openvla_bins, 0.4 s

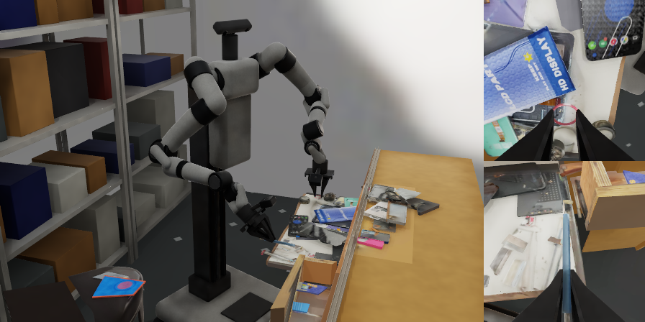R 94 247 1625, 70 71 -8, -42 31 -85, 7. L 289 126 1917, 0 95 32, -96 -9 28, 21. Base. Camera 862, 0 -94 -34

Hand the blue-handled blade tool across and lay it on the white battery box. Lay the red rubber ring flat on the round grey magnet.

161 92 137 129 58 105 0 110 99 190 131 132 127 57 128 128 128
